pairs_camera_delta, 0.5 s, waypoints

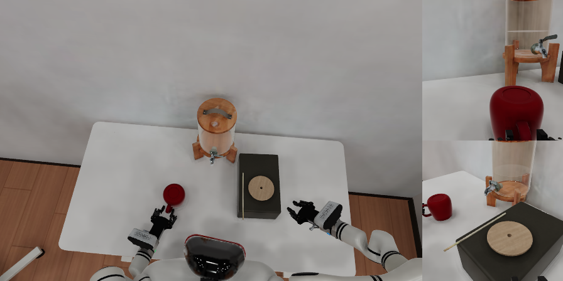R 306 248 1187, -56 -21 81, 70 -64 32, 28. L -178 288 1304, 32 -64 69, 94 31 -15, 36. Camera 1361, 0 -44 -90

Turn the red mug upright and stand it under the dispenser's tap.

R: position x=+0 y=+0 z=+0 rotation rx=+0.0 ry=-0.1 rz=+0.0 grip=-1 | L: position x=+1 y=-2 z=+2 rotation rx=+0.0 ry=+0.0 rz=+0.0 grip=-36
